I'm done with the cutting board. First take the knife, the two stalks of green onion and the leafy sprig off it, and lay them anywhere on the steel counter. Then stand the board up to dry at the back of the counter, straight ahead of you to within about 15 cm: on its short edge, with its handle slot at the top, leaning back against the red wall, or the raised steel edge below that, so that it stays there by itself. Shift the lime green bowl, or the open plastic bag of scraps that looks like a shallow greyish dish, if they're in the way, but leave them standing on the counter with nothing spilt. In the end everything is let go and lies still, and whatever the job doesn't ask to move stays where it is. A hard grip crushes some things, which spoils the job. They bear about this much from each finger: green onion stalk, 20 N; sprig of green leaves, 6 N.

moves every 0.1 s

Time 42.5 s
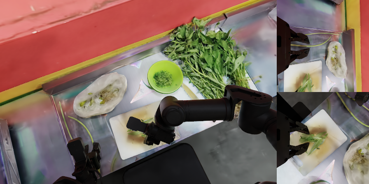C574 R507739268487599505534500594040e586652278 L441727254483588545593500536023e453657148

R500487500
R499482500
R499481502
R499481502
R499482502
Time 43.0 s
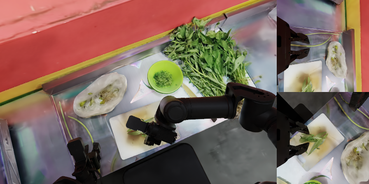C574 R507731267487599504535500594040e587650280 L441727254483588545593500536023e453657148

R499489501
R499496502
hold
hold
R506499502500503500500
R512499504500507500500
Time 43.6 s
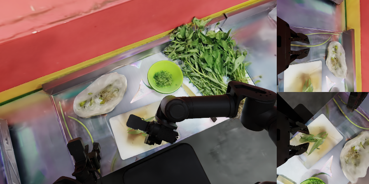C574 R507729268487599505536500593040e588649280 L441727254483588545593500536023e453657148

R521501505500512500500
R527502505500515500500
R533503506499518499500e539500497
R536503506499520499500e542497496
R539503508500520499500
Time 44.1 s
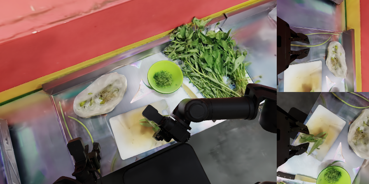C574 R519729272489599509561500580040e604650279 L441727254483588545593500536023e453657148

R539504506499520500500
R538503507499520500500
R538503507500520499500
R538503506500520499500
R538503506500520499500e535487491
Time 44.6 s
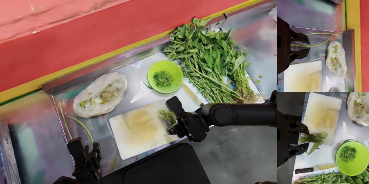C574 R539730277493599513587500550040e625649273 L441727254483588545593500536023e453657148

R537504507500519499500e533484492
R536505506500517499500
R523505502499510500500
R518508502499506500500
R516511503500505500500
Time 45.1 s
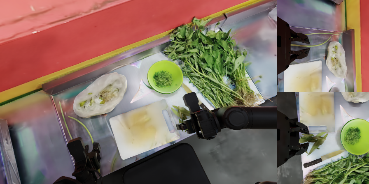C574 R550732280495599513595501531040e635644270 L441727254483588545593500536023e453657148

R518512503500505499500
R512508502500504499500
R508507502
R506509502
R507510501
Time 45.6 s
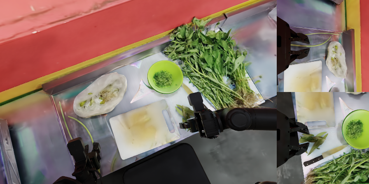C574 R555736282496599514597500526040e638643268 L441727254483588545593500536023e453657148

R506509500
R505508499e501496503
R504506500e501496504
R504505502
R503506502
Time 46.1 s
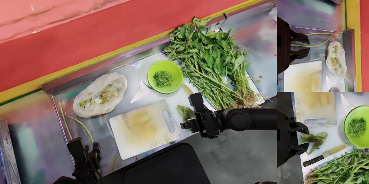C574 R557740282496599514597500526040e638642269 L441727254483588545593500536023e453657148

R502505501
R501503500
hold
hold
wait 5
R500500500500501500513
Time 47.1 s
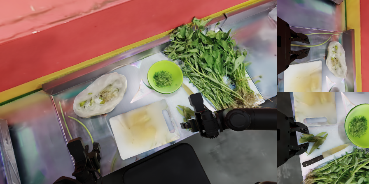C574 R557741282497599514597500526041e638642269 L441727254483588545593500536023e453657148

R500500500500501500513
R500500499500500500511
R500500500500500500505
hold
hold
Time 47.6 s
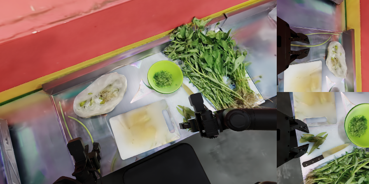C574 R557741282497599514597500525053e638642269 L441727254483588545593500536023e453657148

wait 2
R498492500
R497484501499499500500
R484479506497498500500
R474479512496497499500
R466486514496496500500
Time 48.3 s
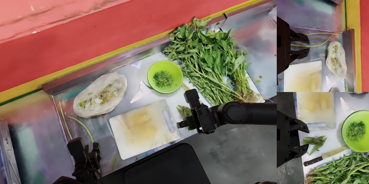C574 R552734282499600507596499529053e633643272 L441727254483588545593500536023e453657148

R469493514497496500500
R475497511498497500500
R480498508498498500500
R485499505498498499500e483497513
R488499505e486494513
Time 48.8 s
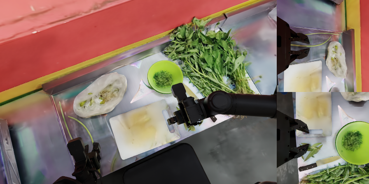C574 R542733285500600503594499533053e623645278 L441727254483588545593500536023e453657148

R489498507499498500500
R491499505
R492499505
R492500502499499500500
R492500503498499499500e489494510
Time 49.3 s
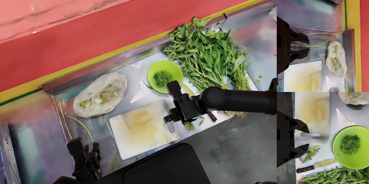C574 R538733287500600501594500535053e618644280 L441727254483588545593500536023e453657148

R495499503e492492510
R497498505
R499499502
hold
hold
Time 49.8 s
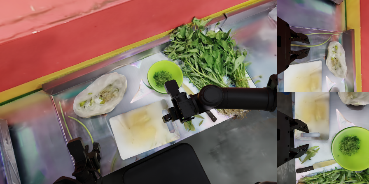C574 R537733287501600500594499535053e616642283 L441727254483588545593500536023e453657148

R500500501500500500478
R500500501500500500478
R500500500500500500483
R500500500500500500493
hold
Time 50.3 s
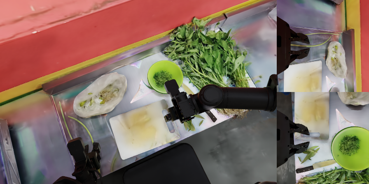C574 R537733288501600500594499535032e616642283 L441727254483588545593500536023e453657148

hold
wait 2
R500506500
R500511500
R500513500
R501512499
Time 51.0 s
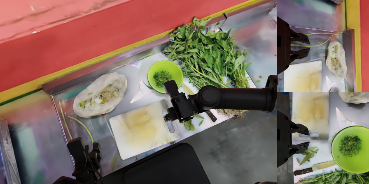C574 R536736288500600500594500535032e615643282 L441727254483588545593500536023e453657148

R501508499
R501507499e499497503
R501507499e498496504
R501507502
R500507502
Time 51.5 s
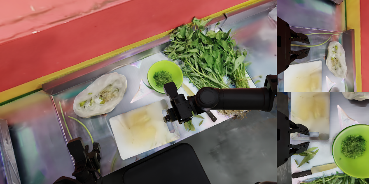C574 R536740287500600500594500535032e614643283 L441727254483588545593500536023e453657148

R500505501
R500502500
hold
hold
hold
R501501500500500500469
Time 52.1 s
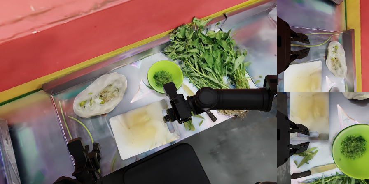C574 R536741288500600500594500535032e614643283 L441727254483588545593500536023e453657148

R501500500500500500469
R501500500500500500477
R500500500500500500487
R500500500500500500487
R500500500500500500487
R500492500501500497490
R499484499502500495490
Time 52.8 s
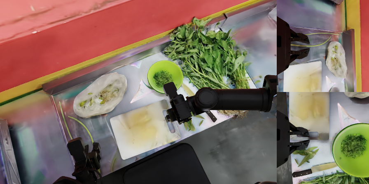C574 R537739287504600501594496535015e613643283 L441727254483588545593500536023e453657148

R495477499503499493490
R493474499503499492490
R492475499503499493490
R492478499503500495490e484486514
R493487499e490486512
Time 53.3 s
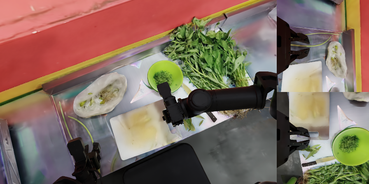C574 R536729286516599505593483534015e607641286 L441727254483588545593500536023e453657148

R496492503
R498497502
R498498501
R498498501
R498498501
R499499501
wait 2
R503489507501498496490
R508479513503496493490
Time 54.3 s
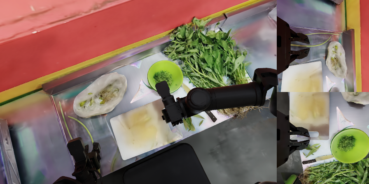C574 R536726288520598507591479536014e605637289 L441727254483588545593500536023e453657148

R511471527505491491490
R514466540506487489490
R509470546507486491490e478451522
R503477545506487493490e480462514
R501483538504488495490
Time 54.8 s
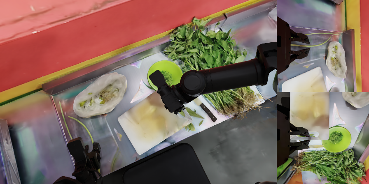C574 R541714304531593519577464552014e596618298 L441727254483588545593500536023e453657148

R497484536505488495490
R495485535505486495490
R495487529504488496490e479474505
R493487529504489496490e476471504
R490483534505486495490
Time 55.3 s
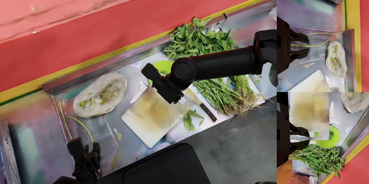C574 R538707319531590532561455565014e586608300 L441727254483588545593500536023e453657148

R491486528505489497490
R488486524505488497490
R483485525505485496490e473480497
R486487520505489497490e476480497
R484484520506488496490
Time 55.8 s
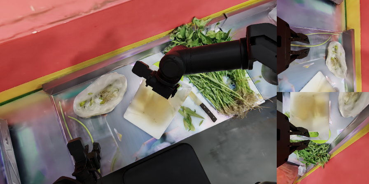C574 R531701330527585545544447573014e576600299 L441727254483588545593500536023e453657148

R479483520507485496490
R472480518509483496490
R472480514509482496490
R471480509509482497490
R471480505509482497490
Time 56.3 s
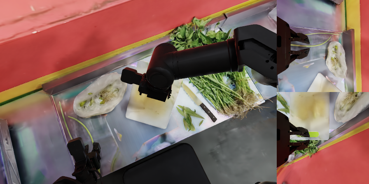C574 R519693336517576562521436574014e568596296 L441727254483588545593500536023e453657148

R471481500509482498490e493501498
R472482497509482498490e496503499
R474486491508483499490
R475486489508483499490
R477484486509482500490
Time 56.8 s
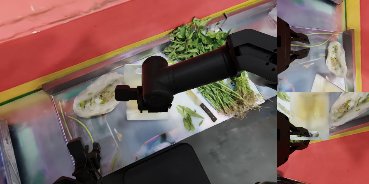C574 R504683334494564577495423563014e566595295 L441727254483588545593500536023e453657148

R479483485510482501490
R482484483510483501490e508503503
R484484482510483502490e508505503
R488482480509484503490
R492478480510485503490
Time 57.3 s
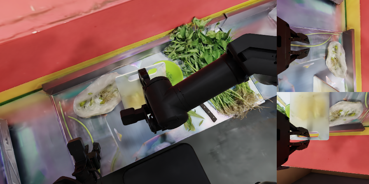C574 R495674324468549581482413545014e570594297 L441727254483588545593500536023e453657148

R497464490509489503490
R501453496507492503490
R505446514508496504490
R507447526508499504490
R508462535507501503490
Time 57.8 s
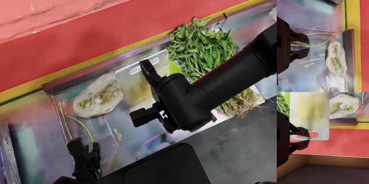C574 R497655327458538582482407533014e578585298 L441727254483588545593500536023e453657148

R506474537506502503490
R507483538506502503490
R506489526504502502490
R505492527504503502490
R501493533505502502490
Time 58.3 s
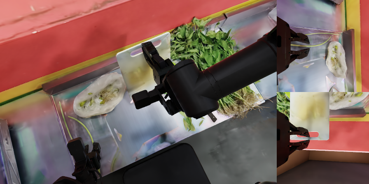C574 R498649341458530585486405527014e584583299 L441727254483588545593500536023e453657148

R503491542507503503490
R504495527504503502490
R499497526504502501490
R494499528503501501490
R495497530504502501490
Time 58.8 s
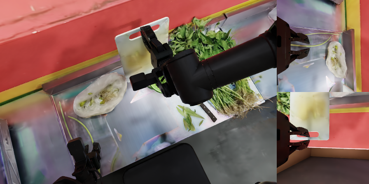C574 R497648356459524588490403522014e584584299 L441727254483588545593500536023e453657148

R496498524504502501490
R496498517503501501490
R497499514
R497499513
R497498512503500501490e499508501
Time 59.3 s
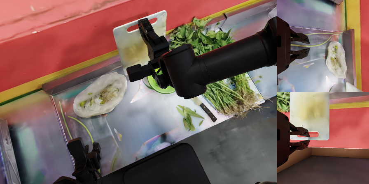C574 R494648363460521589491402519014e582586299 L441727254483588545593500536023e453657148

R497498510e499508501
R498499509
R498497510
R497496510
R499497508
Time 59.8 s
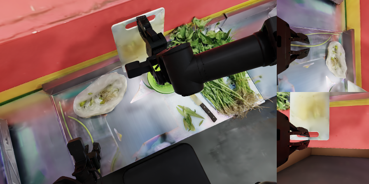C574 R493649366460521589492402519014e581587299 L441727254483588545593500536023e453657148

R500496505
R500497503
R500496503
R500496503
R500497502
R500498502
